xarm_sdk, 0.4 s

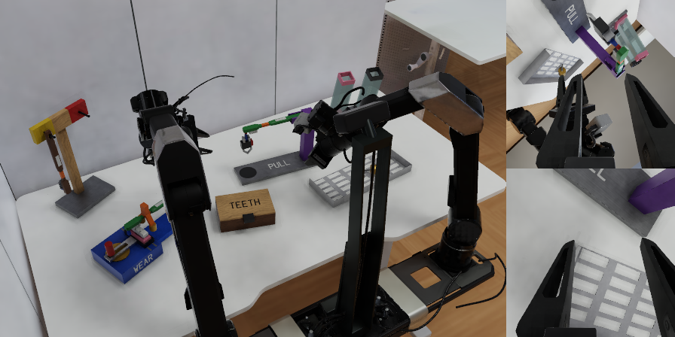R 324 -108 105, 65 7 -76, 44 -85 30, 51. L 401 151 187, 30 -75 -59, 73 -23 65, 35. Camera -504 504 922, 68 -36 -65, -48 -88 -1
right.set_servo_cartesian([323.6, -108.1, 104.8, 158.7, -35.4, 39.9])
right.set_gripper_position(446)
left.set_servo_cartesian([401.1, 150.6, 187.4, 132.5, 28.4, 45.1])
left.set_gripper_position(309)

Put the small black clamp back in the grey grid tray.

right.set_servo_cartesian([341.7, -55.6, 110.7, 154.7, -50.9, 35.6])
right.set_gripper_position(451)
left.set_servo_cartesian([401.0, 150.6, 187.5, 132.5, 28.4, 45.2])
left.set_gripper_position(320)
